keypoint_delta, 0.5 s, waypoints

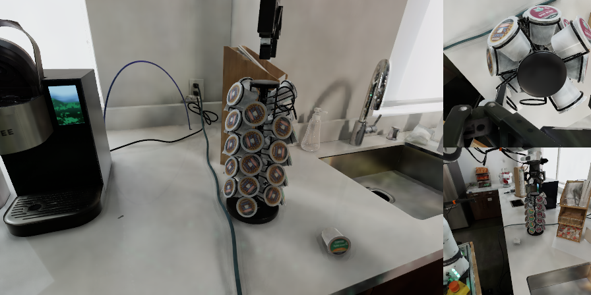R 98 28 523, 0 100 0, 31 0 95, 87. Camera 414, 1 41 91, 100 -3 0

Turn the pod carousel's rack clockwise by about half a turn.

done
